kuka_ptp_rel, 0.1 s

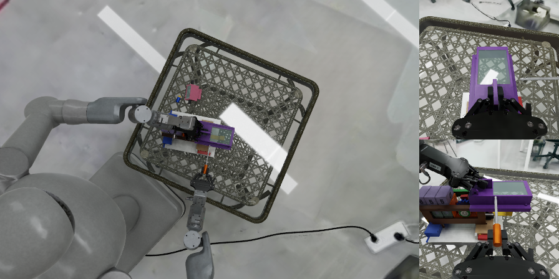R joints 71 75 -123 -117 62 -26 -20, 414 -165 141, 79 55 -28, 57 -82 -1, 12. L joints -41 27 57 -92 -42 36 -11, 514 -60 151, 49 -72 -49, -83 -56 0, 6. Camera 414 -191 1491, 7 7 -99, 71 -70 0

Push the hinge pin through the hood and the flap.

R: GRIP(0.0)
L: PTP_REL {A1 0.23, A2 0.49, A3 -0.11, A4 -0.49, A5 -0.09, A6 -0.02, A7 -0.02}
L: GRIP(0.0)
